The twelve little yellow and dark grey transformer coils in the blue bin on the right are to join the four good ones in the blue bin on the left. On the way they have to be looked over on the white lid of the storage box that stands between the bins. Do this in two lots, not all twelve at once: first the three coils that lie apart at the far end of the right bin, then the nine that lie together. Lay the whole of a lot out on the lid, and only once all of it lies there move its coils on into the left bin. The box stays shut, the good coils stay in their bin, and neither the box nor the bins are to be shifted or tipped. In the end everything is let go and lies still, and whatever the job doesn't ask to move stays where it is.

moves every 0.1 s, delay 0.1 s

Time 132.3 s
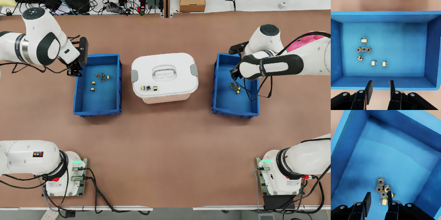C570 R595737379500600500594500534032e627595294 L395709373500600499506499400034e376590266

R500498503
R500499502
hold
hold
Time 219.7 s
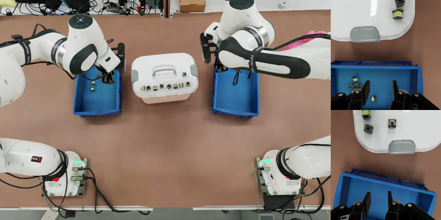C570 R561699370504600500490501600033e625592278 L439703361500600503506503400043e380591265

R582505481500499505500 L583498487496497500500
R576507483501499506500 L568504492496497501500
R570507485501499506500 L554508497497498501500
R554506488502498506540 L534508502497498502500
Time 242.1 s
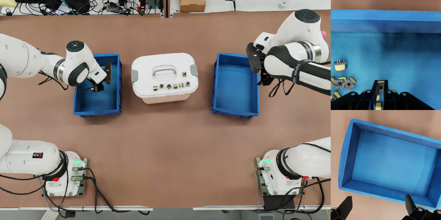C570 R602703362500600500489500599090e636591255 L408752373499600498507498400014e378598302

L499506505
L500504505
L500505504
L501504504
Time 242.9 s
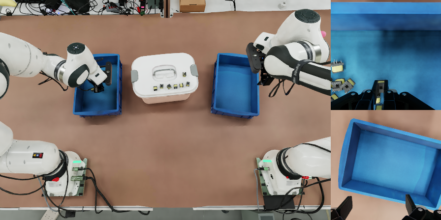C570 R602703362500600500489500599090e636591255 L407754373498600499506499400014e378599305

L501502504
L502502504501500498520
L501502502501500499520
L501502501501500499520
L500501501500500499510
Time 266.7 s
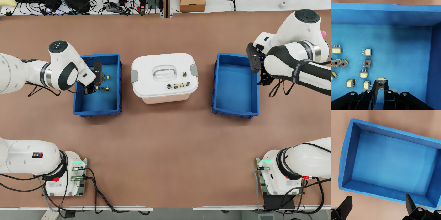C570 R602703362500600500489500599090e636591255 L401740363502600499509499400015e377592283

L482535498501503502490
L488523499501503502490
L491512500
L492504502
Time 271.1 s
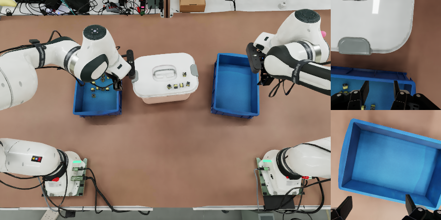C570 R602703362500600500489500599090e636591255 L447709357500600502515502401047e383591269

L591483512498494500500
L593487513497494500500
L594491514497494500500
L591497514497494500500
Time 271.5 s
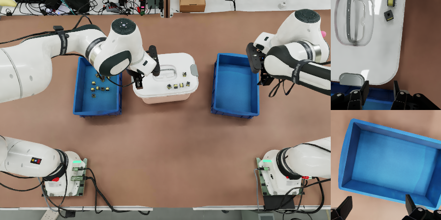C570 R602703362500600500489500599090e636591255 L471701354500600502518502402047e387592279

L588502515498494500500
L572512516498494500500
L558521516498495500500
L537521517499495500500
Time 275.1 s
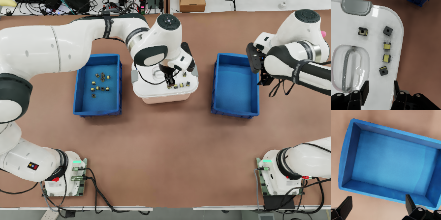C570 R602703362500600500489500599090e636591255 L501704358500600500524500403047e399603303

L504510501
L508521502
L509533502
L509543503
L509544502
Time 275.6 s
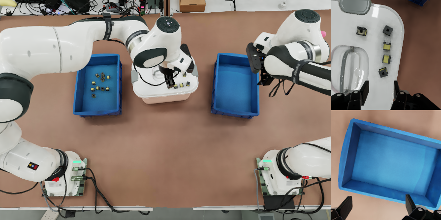C570 R602703362500600500489500599090e636591255 L501707358500600500524500403047e399603304

L510540502
L508528501
L507517501
L506509501
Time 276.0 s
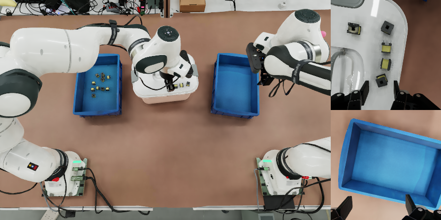C570 R602703362500600500489500599090e636591255 L501717357500600499524499403047e401606307

L506505501
L506505502
L505505502
L505505502
L505505501
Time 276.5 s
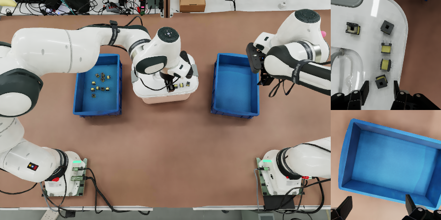C570 R602703362500600500489500599090e636591255 L501718357500600499524499403047e401606307

L505504501
L505503502
L504502502
L504500503
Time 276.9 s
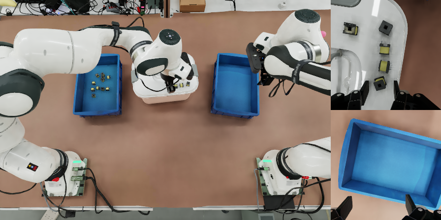C570 R602703362500600500489500599090e636591255 L501719357499600500524500403047e402607308

L503499503
L502498501
L500498500500500500460
L499499499500500501460
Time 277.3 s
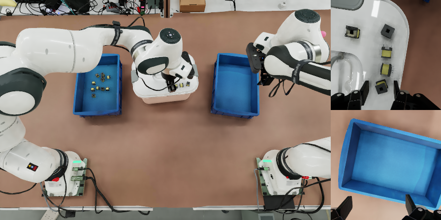C570 R602703362500600500489500599090e636591255 L503719358500600500525500403045e402607308

L498499499500500501460
L498499499500500501472
L498499499500500501484
L498499499500500501484
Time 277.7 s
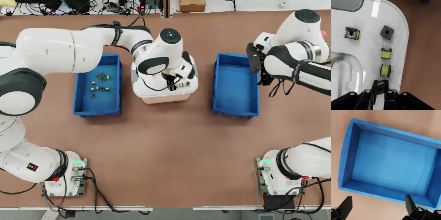C570 R602703362500600500489500599090e636591255 L503719358500600500524500403016e402607308

L498499500500500500484
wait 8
L497487500
L495475500
L479460500500501500490
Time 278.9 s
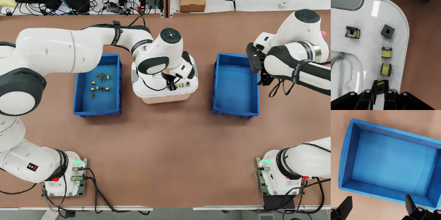C570 R602703362500600500489500599090e636591255 L502718358500600500525500403016e402607308

L463448498499502500490
L438455497499504500490
L417468496499505500490
L402491494500506501490
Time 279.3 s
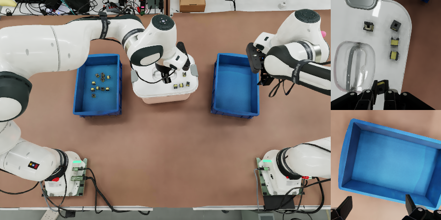C570 R602703362500600500489500599090e636591255 L494706361500600500523500403016e396602302

L396507492500505501490
L399520491501505500490
L402527492501505499490
L406532493501505499490
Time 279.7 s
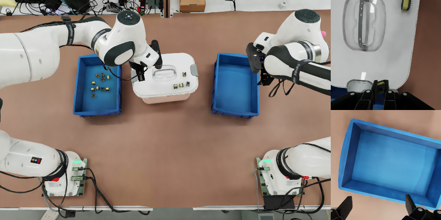C570 R602703362500600500489500599090e636591255 L466706362499600499518499402016e387594287

L409535494501505499490
L413538495502504498490
L416541495501504498490
L419545495501505498490
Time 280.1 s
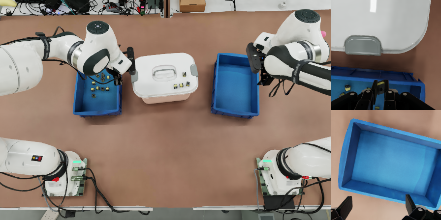C570 R602703362500600500489500599090e636591255 L440717363498600499514499401016e383591278

L422548495501505498490
L429552496501505498490
L434555496501505499490
L447557497500505499490
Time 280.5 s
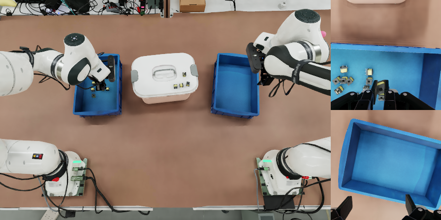C570 R602703362500600500489500599090e636591255 L416731364499600500510500401016e380591279

L459558498500505499490
L475552498499504499490
L486546499499503499490
L495534499
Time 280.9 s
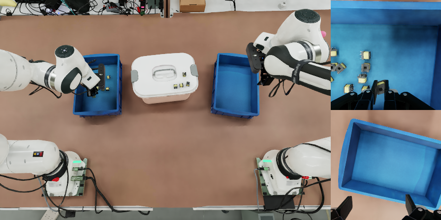C570 R602703362500600500489500599090e636591255 L403745363499600501508501400016e378593288

L499524499
L500516500
L500511501
L500508502
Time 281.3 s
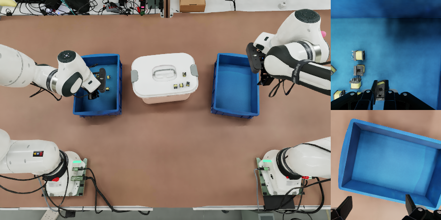C570 R602703362500600500489500599090e636591255 L402752363500600500506500400016e377595296

L500508502
L501508502
L501508502
L501508501
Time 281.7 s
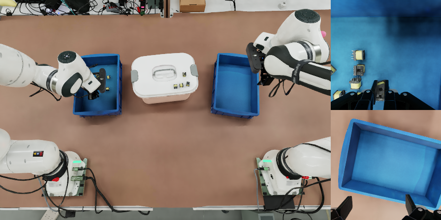C570 R602703362500600500489500599090e636591255 L402752363500600500506500400016e377595296

L501507502
L501507502
L501506501
L502504501500500500518
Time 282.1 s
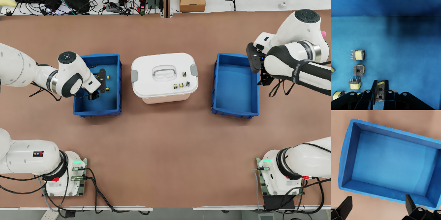C570 R602703362500600500489500599090e636591255 L402754363500600500506500400016e377596298

L501502501500500500518
L501500501500500500518
L501499500500500500508
hold
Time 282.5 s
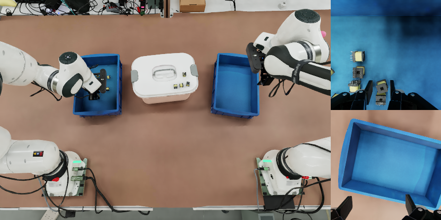C570 R602703362500600500489500599090e636591255 L402755363500600500506500400034e377596299

L500498499
L500498499
L500498499
L499498499
L499498499
L499498499
L499498499
L499498499
L499498499
L499498499
L500498499
L500498499
L500498499
L500498499
L500499499
L500499499
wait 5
L501486499
L503472499
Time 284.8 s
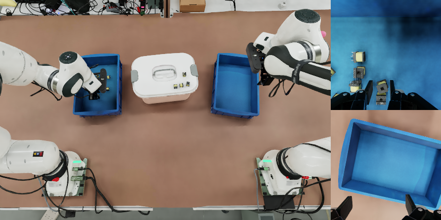C570 R602703362500600500489500599090e636591255 L402754363500600500507500400033e377596298

L515450499500501500512
L526433499501502501512
L542426499502502501511
L553426498502502501500
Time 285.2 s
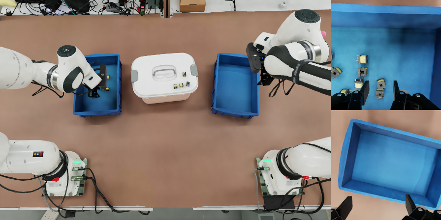C570 R602703362500600500489500599090e636591255 L407742363501600498508498400046e378593287

L562435498
L568444499
L573454500501498500500
L577461502
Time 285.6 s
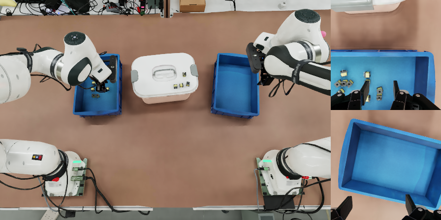C570 R602703362500600500489500599090e636591255 L425721360499600500506500400046e380591271

L580467503
L582470504
L585475506
L588481509
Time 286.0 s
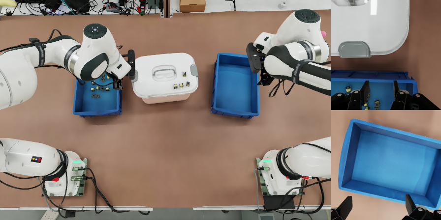C570 R602703362500600500489500599090e636591255 L448708357500600502507502400046e382591269

L590487512497499500500
L592491514497498500500
L594496515497498500500
L596499515497498500500
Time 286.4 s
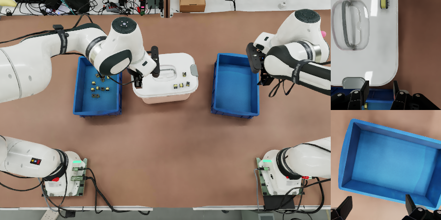C570 R602703362500600500489500599090e636591255 L472700354500600503508503400046e387592279

L593504515497498500500
L590509515497498499500
L573518517497498499500
L557526519497498499500
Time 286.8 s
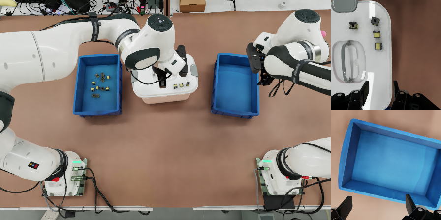C570 R602703362500600500489500599090e636591255 L500698352500600502508502400046e396599296

L535524521
L519519522
L510512522
L505508521
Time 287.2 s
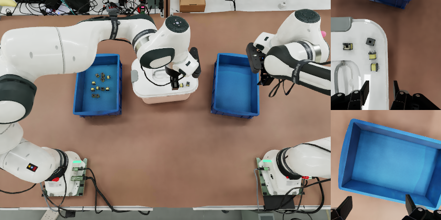C570 R602703362500600500489500599090e636591255 L507702353500600498508498400046e401604303

L504506519
L504507518
L505508515
L505508510
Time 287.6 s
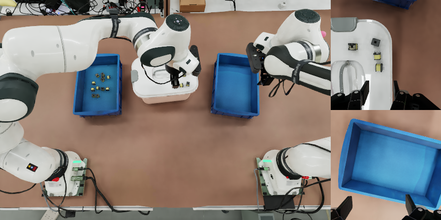C570 R602703362500600500489500599090e636591255 L507702356500600500509500400046e402605305

L504506505
L502503502
hold
L499496499
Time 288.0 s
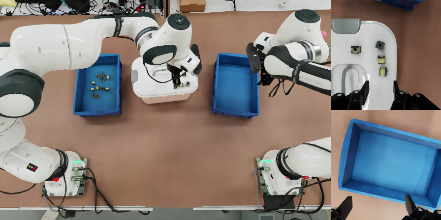C570 R602703362500600500489500599090e636591255 L509705358500600499510499400046e403607308

L498496498
L498496497
L498497497
L497497498
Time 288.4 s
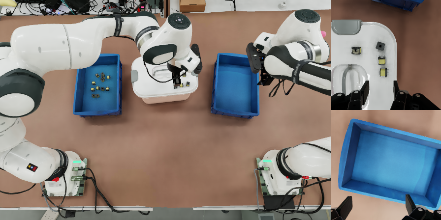C570 R602703362500600500489500599090e636591255 L509704358500600499510499400046e404607308

L497498499
L496498500
L496499500
L497499499
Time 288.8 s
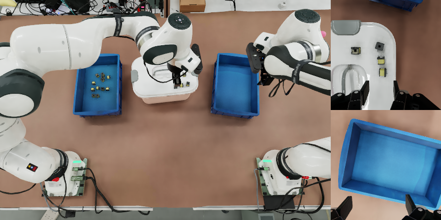C570 R602703362500600500489500599090e636591255 L509704358500600499510499400046e403607307

L497501499
L497502499
L497502499
L498502499
